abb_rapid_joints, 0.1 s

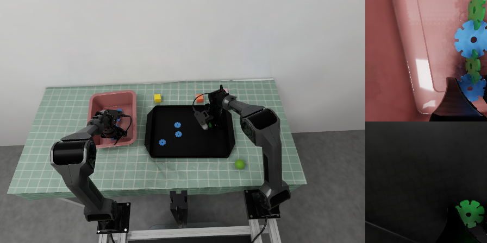R joints 19 126 -84 0 54 -92, 384 -156 16, 0 -1 -100, 93 37 0, 32. L joints 0 104 -56 18 33 -8, 348 327 33, 19 16 -97, -13 -97 -19, 31. Camera -111 20 932, 49 -3 -87, -8 -100 -1
T_ROB_R: MoveAbsJ [18.6,126.2,-84.1,0.3,54.3,-92.3], vmax, fine, tool0;
T_ROB_R: g_MoveTo 31.5;
T_ROB_L: MoveAbsJ [-0.3,104.4,-55.8,18.4,33.5,-7.6], vmax, fine, tool0;
T_ROB_L: g_MoveTo 31.2;

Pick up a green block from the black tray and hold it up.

T_ROB_R: MoveAbsJ [18.6,127.7,-83.4,0.3,52.1,-92.3], vmax, fine, tool0;
T_ROB_R: g_MoveTo 24.9;
T_ROB_L: MoveAbsJ [-0.2,104.6,-55.2,17.9,32.8,-7.1], vmax, fine, tool0;
T_ROB_L: g_MoveTo 60.2;
